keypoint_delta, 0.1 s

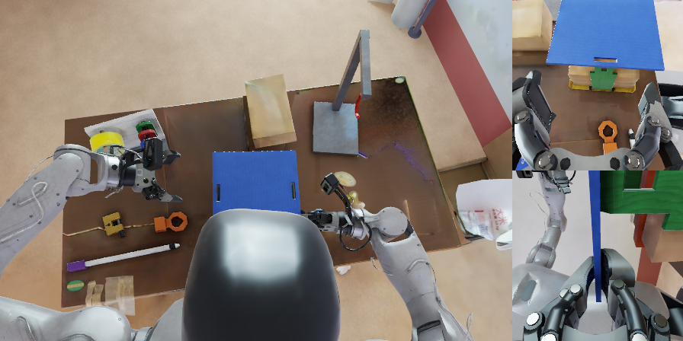R 112 1026 253, -100 -1 7, -1 100 1, 6. L -177 932 331, 88 46 10, 11 0 -99, 99. Camera 1224, 1 93 35, 100 -1 0

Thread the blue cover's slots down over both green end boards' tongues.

R501508500500508499500495499 L500500500501500495499500504
